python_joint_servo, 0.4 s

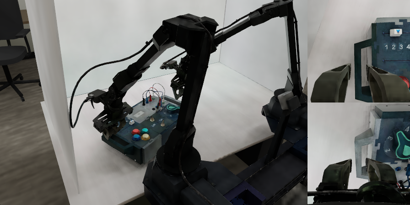R joints 40 18 16 -10 43 32, 350 -13 116, 24 6 -97, -26 97 -1, 27. L joints 14 -7 53 -1 28 -1, 281 361 117, 27 8 -96, 26 -97 -1, 27. Camera -363 627 672, 69 -49 -53, -58 -82 0
right.servo_j([0.698, 0.316, 0.276, -0.173, 0.751, 0.550])
right.gripper.move(0.027)
left.servo_j([0.245, -0.130, 0.931, -0.018, 0.481, -0.012])
left.gripper.move(0.027)

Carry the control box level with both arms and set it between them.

right.servo_j([0.705, 0.311, 0.275, -0.177, 0.742, 0.557])
right.gripper.move(0.026)
left.servo_j([0.250, -0.121, 0.938, -0.020, 0.467, -0.014])
left.gripper.move(0.026)
